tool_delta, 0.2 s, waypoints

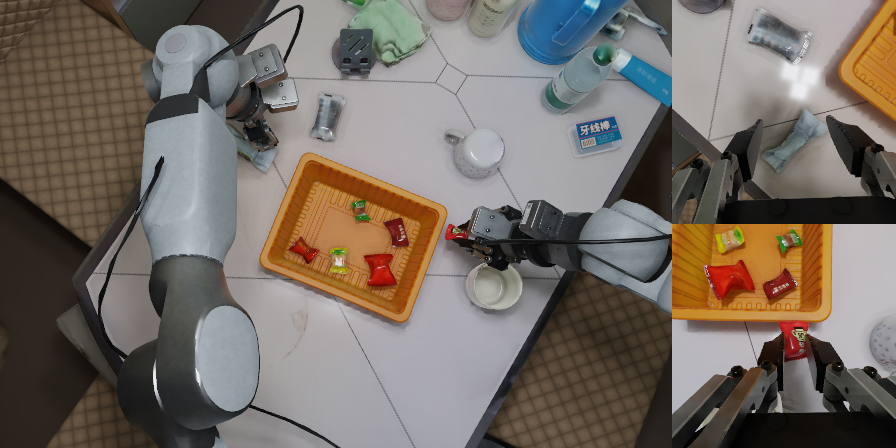R 221 1009 120, -43 89 15, 34 0 94, 21. L -85 1012 296, 18 98 5, 29 0 -96, 57. Camera 1110, 2 99 13, 100 -2 0

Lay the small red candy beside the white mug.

R469520484503500492494 L516503500504505483501
